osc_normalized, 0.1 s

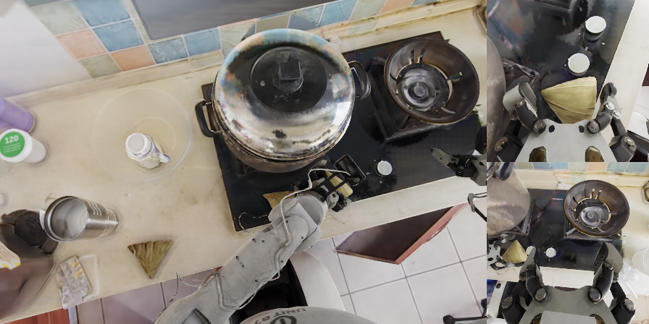R 332 -476 209, 82 7 -57, 9 -100 0, 104. L 333 -260 33, 36 -71 -60, -91 -41 -7, 119. Camera 248 24 863, 23 -6 -97, -24 -97 0

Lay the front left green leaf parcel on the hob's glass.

[0.000, 0.000, 0.000, 0.000, 0.000, 0.000, -0.73, 0.001, -0.003, 0.076, -0.006, 0.003, 0.003, -0.99]
